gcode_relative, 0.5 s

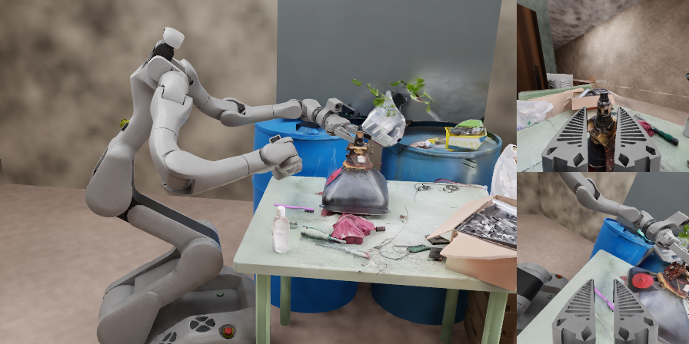R 383 -89 169, 19 84 -52, 93 2 37, 45. L 687 -5 264, 36 -93 -12, -93 -36 0, 70. Base. Camera -4 -1832 827, 15 93 -34, 99 -16 0

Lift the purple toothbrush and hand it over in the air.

T1 G91 G1 X0.0 Y0.0 Z0.0 A0.0 B0.0 C0.0 S45.4
T2 G91 G1 X-39.0 Y76.9 Z10.5 A1.0 B0.0 C2.0 S52.5
